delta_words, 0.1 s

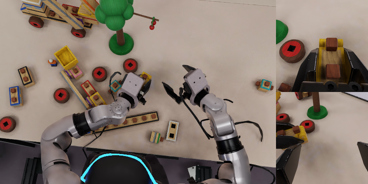R 115 808 277, -59 38 71, 77 0 64, 80. L 21 851 281, 49 44 75, 85 -2 -53, 31. Camera 917, 0 96 27, 100 0 0

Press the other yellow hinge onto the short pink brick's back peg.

R right 0 tipaway 0 open 1 L left 23 up 29 away 20 tipaway 2 ccw 10 tipright 4 close 31
